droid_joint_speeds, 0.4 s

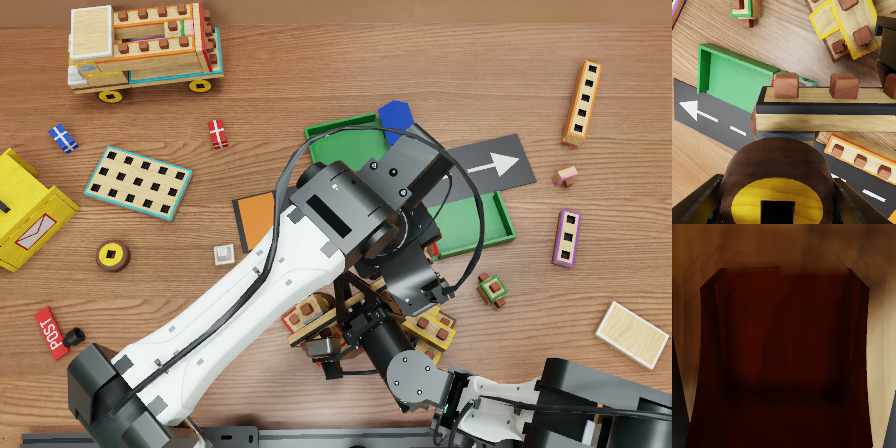R joints 67 92 12 72 37 -106, 225 21 140, 87 49 -10, -10 37 92, 27. L joints -47 98 97 -67 7 104, 248 -52 226, 15 -35 -93, -42 82 -38, 51. Camera 31 40 899, 34 -1 -94, -2 -100 0

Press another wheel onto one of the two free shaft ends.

[0.00, 0.00, 0.00, 0.00, 0.00, 0.00, 1.00, -0.01, -0.03, -0.05, 0.02, 0.00, -0.01, 0.89]
